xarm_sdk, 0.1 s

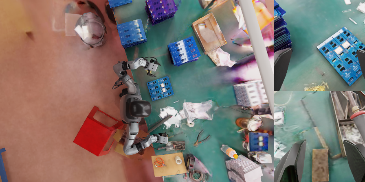R 262 -237 64, 78 -4 -63, -5 -100 1, 46. L 152 283 238, 75 -28 -59, -35 -94 1, 82. Camera 84 116 2019, -4 1 -100, 100 5 -4
right.set_servo_cartesian([262.2, -236.5, 63.7, 179.5, -51.1, -2.6])
right.set_gripper_position(482)
left.set_servo_cartesian([152.1, 283.5, 237.6, 179.0, -53.7, -19.4])
left.set_gripper_position(850)

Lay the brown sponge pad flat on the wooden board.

right.set_servo_cartesian([262.5, -236.8, 64.1, 179.7, -51.2, -2.8])
right.set_gripper_position(479)
left.set_servo_cartesian([152.1, 283.4, 237.6, 179.1, -53.6, -19.5])
